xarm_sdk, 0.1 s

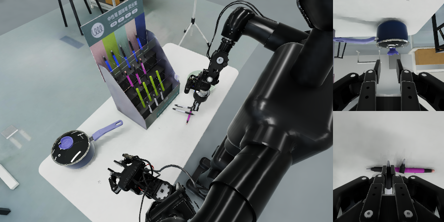R 297 -98 38, 13 4 -99, -30 95 0, 10. L 365 413 209, 87 8 -49, -7 100 4, 30. Camera 103 451 860, 32 -45 -84, -82 -58 0
right.set_servo_cartesian([297.0, -98.5, 38.3, -180.0, 7.8, -162.3])
right.set_gripper_position(95)
left.set_servo_cartesian([364.7, 413.3, 209.0, 175.5, 60.6, -180.0])
left.set_gripper_position(292)

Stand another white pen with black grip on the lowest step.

right.set_servo_cartesian([297.7, -97.9, 40.6, -180.0, 7.7, -162.3])
right.set_gripper_position(0)
left.set_servo_cartesian([364.6, 413.1, 208.7, 175.5, 60.6, -180.0])
left.set_gripper_position(293)
